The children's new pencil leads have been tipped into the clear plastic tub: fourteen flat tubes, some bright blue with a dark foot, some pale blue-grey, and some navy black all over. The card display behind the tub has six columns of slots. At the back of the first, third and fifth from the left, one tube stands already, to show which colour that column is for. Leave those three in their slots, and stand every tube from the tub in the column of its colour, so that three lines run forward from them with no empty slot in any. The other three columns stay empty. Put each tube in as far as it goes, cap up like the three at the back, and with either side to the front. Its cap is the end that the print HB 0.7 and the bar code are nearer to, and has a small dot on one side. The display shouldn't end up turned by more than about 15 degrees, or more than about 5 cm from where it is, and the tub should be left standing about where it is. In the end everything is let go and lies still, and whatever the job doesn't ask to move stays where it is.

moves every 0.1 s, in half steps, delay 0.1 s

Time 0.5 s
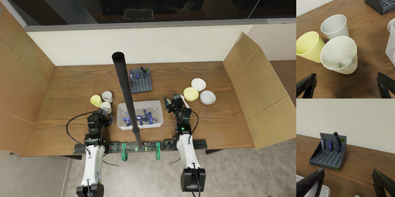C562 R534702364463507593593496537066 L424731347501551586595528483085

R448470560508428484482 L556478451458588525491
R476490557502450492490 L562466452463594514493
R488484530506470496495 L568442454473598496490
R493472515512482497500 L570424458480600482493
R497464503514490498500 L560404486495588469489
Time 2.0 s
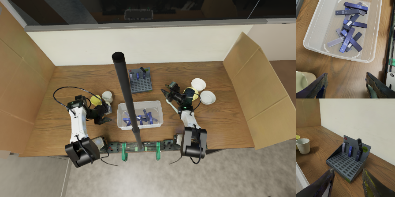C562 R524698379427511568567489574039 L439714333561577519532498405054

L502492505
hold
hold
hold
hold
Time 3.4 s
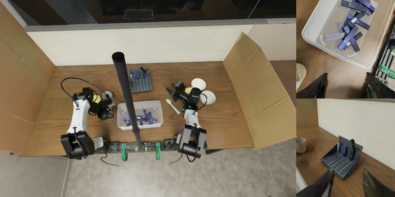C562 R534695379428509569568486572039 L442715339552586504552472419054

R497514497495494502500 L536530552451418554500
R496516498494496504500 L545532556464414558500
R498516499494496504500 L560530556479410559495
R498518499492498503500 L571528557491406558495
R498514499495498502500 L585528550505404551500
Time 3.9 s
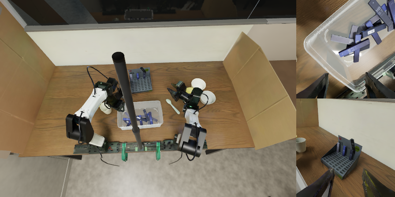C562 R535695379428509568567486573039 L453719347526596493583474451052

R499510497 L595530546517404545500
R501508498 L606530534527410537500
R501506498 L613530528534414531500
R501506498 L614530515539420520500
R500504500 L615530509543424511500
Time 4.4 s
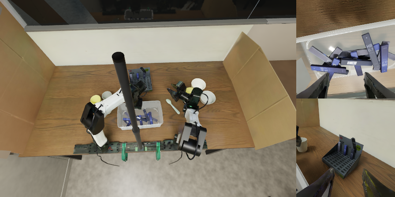C562 R535697379427509568567488574039 L481726352501600506600499496050

R500504500 L606536494540440503500
R498504499 L602540485536454499500
L558546485524470505495
L518548489515482509495
L495532502513488510500
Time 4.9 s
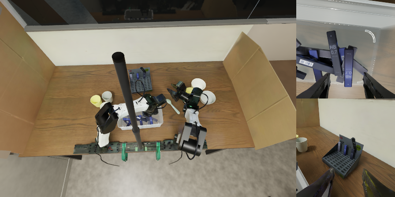C562 R535697379427509568567488574039 L503735347497598520598499520046

L487522505511492510500
L488518503511496510500
L488518501509498509500
L488518501508498510500
L489518499508498510500
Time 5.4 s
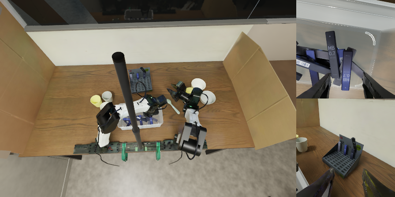C562 R535697379427510568567489574039 L503736348496597522597498524045

L489514499507498508500
L493508501505498504500
L496502505
hold
hold
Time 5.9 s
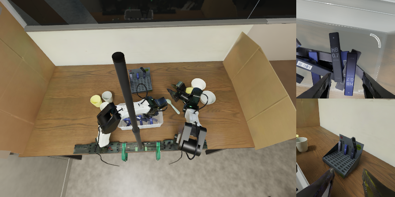C562 R535697379427510568567489574039 L501738348492596525597501525045

hold
hold
L516508518512508499500
L530516536524516500500
L517528521519518507500
L499538497507516514500
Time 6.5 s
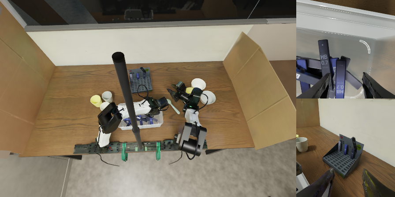C562 R535697379427510568567489574039 L505738351496595532597496524045

L492532490501512512500
L495526496501508507500
L493520497499506506500
L491520496499506506500
L489518495498504508500
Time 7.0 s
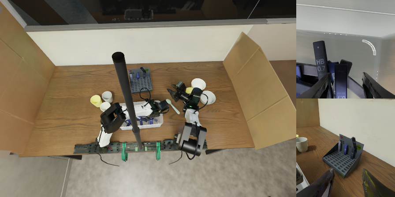C562 R535697379427510568567489574039 L505745351493593535598500519045

L487516494497504507500
L491512496497504505500
L494506495497504505500
L495504496498504504500
L495504496
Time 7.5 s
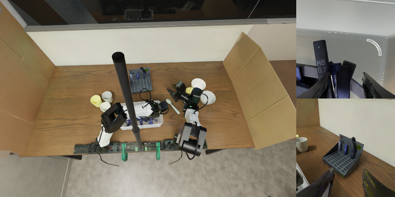C562 R535697379427510568567489574039 L504747351492593534598502519045

L495504496
L495504496
L495504496498504504495
L497502497499504502495
L499502497499502502492
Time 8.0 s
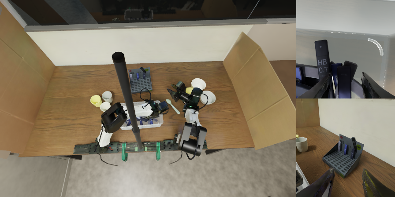C562 R535697379427510568567489574039 L503747351491593534598503517041

L499500497499502502492
L501500498500500500492
L500500500500500500492
L500500500500500500492
L500500500500500500492
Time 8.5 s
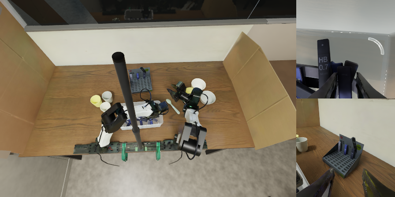C562 R535697379427510568567489574039 L503748350491593534599504517026

L500500500500500500492
L500500500500500500492
L500500500500500500492
L500500500500500500492
L500500500500500500495
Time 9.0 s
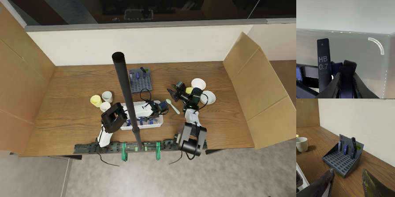C562 R535697379427510568567489574039 L503748350491593534599504517018

L500500500500500500506
hold
hold
L504482502501500498500
L506466501502500496500
L489450495496500505500
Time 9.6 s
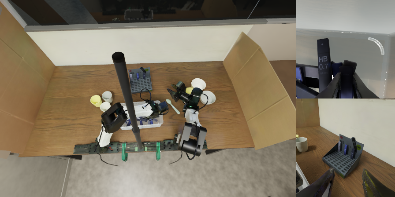C562 R535697379427510568567489574039 L503748350490594534599505516018

L476434489491502514500
L516404503491494487500
L560384519491486458500
L553382533485464433500
L517386543476442418500
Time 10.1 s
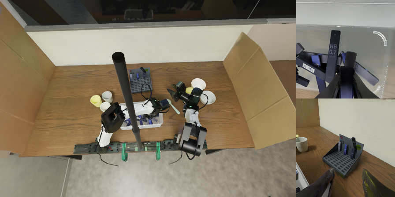C562 R535697379427510568567489574039 L502738348487596525598509517018

R474502490501496498500 L488404541467430414500
R447506477500490496500 L478422527463428414500
R408506455503478493500 L472442503454434419500
R389508440506472492500 L475448493450438417500
R383510424508468493504 L474438490450440413500
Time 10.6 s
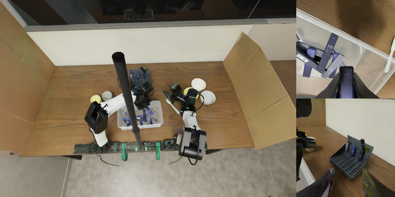C562 R527697375423511563562488578039 L497727356521597511580476555018

R387512415508468493500 L474426486451444411500
R399514409509468495505 L465422481455448415500
R408514404509468495500 L459424479460454420500
R429514416506472496500 L457440478470462437500
R447510429505476498500 L458452481475470453500
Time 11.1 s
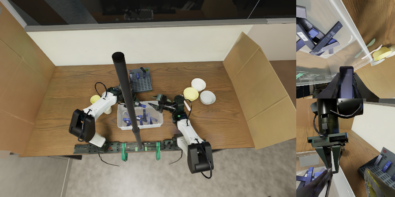C562 R502699355409510540537480591045 L485721357561579505536466587018

R471510462503488497500 L480460486487484467500
R487510485 L496462494495492478500
R496508500 L506464496499498482500
R497508501 L504466500502498486500
R498508499 L502468501502498486500
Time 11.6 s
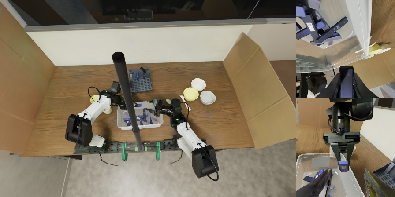C562 R495699346405509531528476593045 L480719354571570505520472594018

R496508498 L502470501503498488500
R496506498 L502474501502498490500
R498506499 L503484499501498494500
R500504500 L501494503
hold
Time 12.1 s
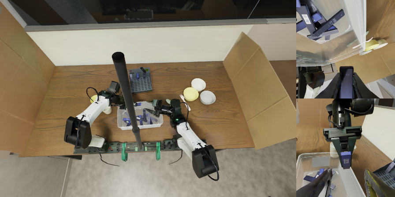C562 R495700346405510531528476593045 L480715354575566507518470594018

hold
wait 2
R485500504506492496500
R472498509512486492500
R461488513516484494500
R457468522520486496500
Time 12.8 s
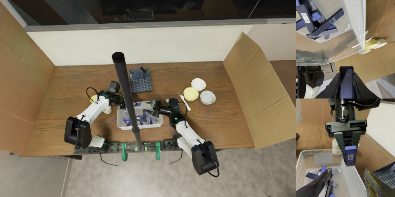C562 R493704346405514527523477595045 L480715354575565507517470594018

R459458521520490500500
R465462519516494503500
R473472512512498503500
R478476510507498503500
R484472510507500503500
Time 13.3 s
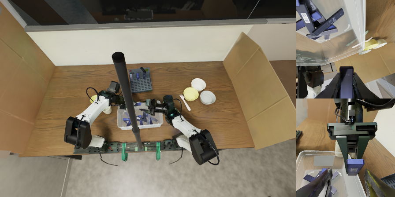C562 R486704347403516520516473595045 L480715354575565507517470594018

R490470511507500503500
R492464512509500504500
R495466511509500504500
R495468511507500503500
R496470509507500503500
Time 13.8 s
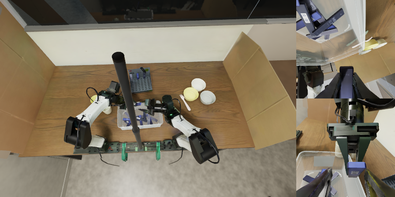C562 R485704348403516520515473595045 L480715354575565507517470594018

R497476507505500503491
R498486504504500502491
R499492502502500501482
R500496500502500501482
R500498500502500501482
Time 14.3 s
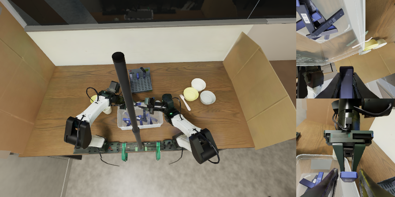C562 R484701349403514521516470594026 L480715355575565507517470594018

R500498500500500500485
R500498500500500500487
R500498500502500501492
R500498500502500501492
R500498500500500500492
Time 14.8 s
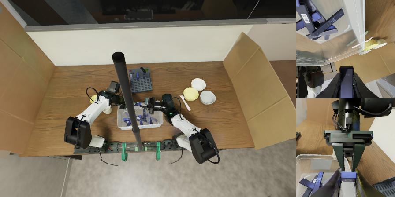C562 R484701349403514521516470594018 L480715355575565507517470594018

hold
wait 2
L501500498500500500523
L501500498500500500523
L500500500500500500512
hold
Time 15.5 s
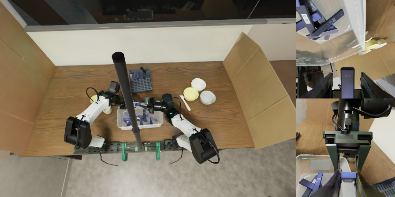C562 R484700349403514521516470594018 L480715354575565507517470594040

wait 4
L485492489510514502500
L469484477519528507500
L451478482547544508500
L445466499574558506500
R505504551487526500490 L442468502589568508500
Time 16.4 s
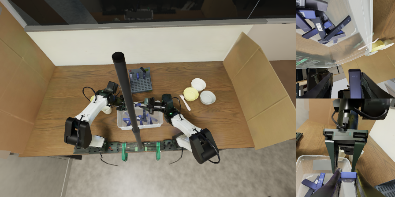C562 R484701348403514519514471595018 L473716351572569503528466590040

R505506593470546499490 L444468498597576510500
R501510635458562500490 L448470493598580512505
R499516654451570501490 L448474489599582515505
R503526660449574505490 L449478485598582517500
R503530656450574508490 L450482484597584519500
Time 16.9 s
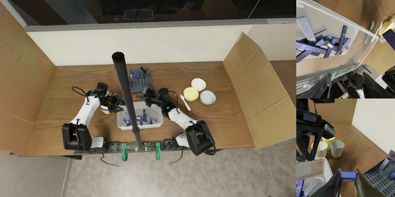C562 R483700368413520544542484590018 L461714349570571509561435546044

R507538651454574509490 L453488478593584519500
R510540646457574511490 L454492472589586522500
R513546634463574514490 L457494469588586523500
R514550626468572516490 L461496466588588523500
R517556616473570516490 L463496465587588522506
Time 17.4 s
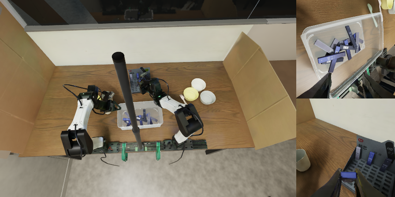C562 R483704395435531570574504567018 L451713346567573513574434485044

R518560610475566517490 L467498463587588522506
R515560597480560515490 L469496462584588523500
R512562589484556515490 L472496461584590523500
R500564575488542512490 L476494467578582523500
R490568564490532508490 L479496470570572519500
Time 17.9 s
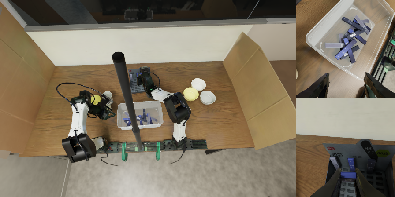C562 R484713419466536587594517530018 L442713338564575517556469423050

R489564548491520505490 L484494477554554516500
R488558534492512503490 L489496482541538512500
R493544519493506501490 L494496489525524507500
R494532508495504502490 L501496489514514502500
R497526503 L506496492507508499500
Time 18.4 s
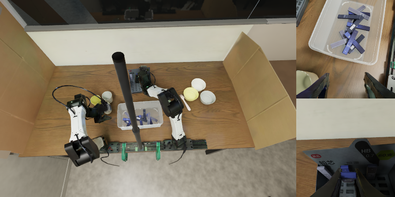C562 R483720427474538589596519519018 L438713335562576521535498406050

R497528501 L506496492503506497500
R496528500 L506496492
R496528500 L505494494
R496526500 L506496496
R496516498 L505496498
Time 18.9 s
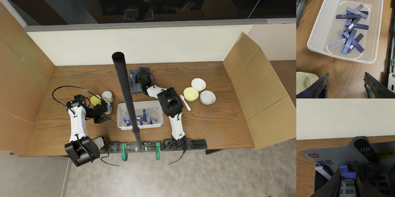C562 R483722428475539589596520518018 L439713334562576520532499405050

R496506498 L504496500
L504496500
L502498501
hold
hold
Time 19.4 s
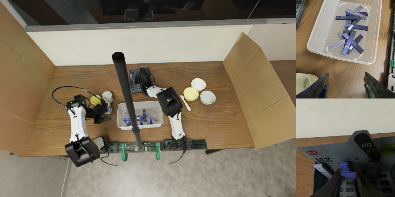C562 R482724427475540588596520518018 L439712334563575521531500405050

hold
R496504505504500502490
R491508509505502503490
R493518506
R497520503
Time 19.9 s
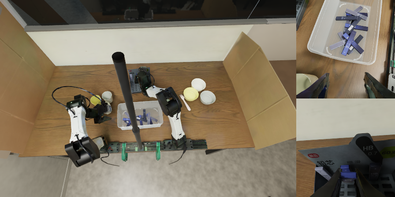C562 R482724428475537589596521518018 L439712334563575521532500405050

R499516502
R501516503
R500520500
R502524496
R501524494
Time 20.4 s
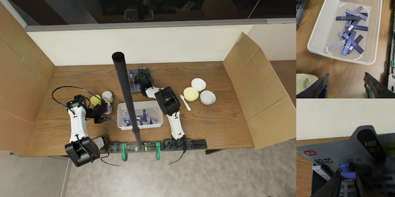C562 R481727429475536590596521518018 L439712334563575521532500405050

R502526490
R505530489
R507534485
R509534486495502496490
R509534486494500495490
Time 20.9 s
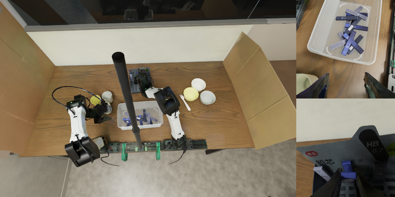C562 R480726429475534591596522518018 L439712334563575521532500405050

R509534486494500495490
R510532487494500495490
R510532487494500495490
R510532489494500495490
R507524490495500497490
R504514495
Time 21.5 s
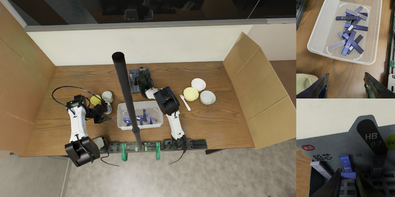C562 R481729428476535590596521518018 L439712334563575521532499405050

R503506497
R501504498
R501504498
R501504498
R501504498
hold
R501504498
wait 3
R501500498
R500498496
R500498491
R502498486
R502498486
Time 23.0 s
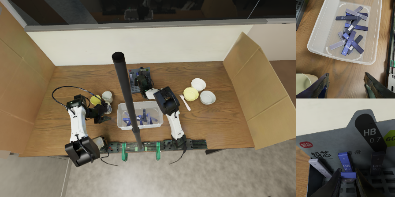C562 R481730428476536590596522517018 L439712334563575521532499405050

R502498486
R503494493501502494490
R507494499502504490490
R513492501505506485490
R518490504507508481490
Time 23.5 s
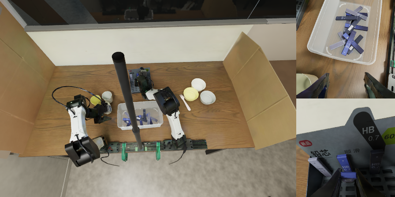C562 R482731427477536590596521516018 L439712334563575521532499405050

R518490504506506478490
R516490503506504478490
R504492502505498485490
R493494501502492490490
R493494501503494493490
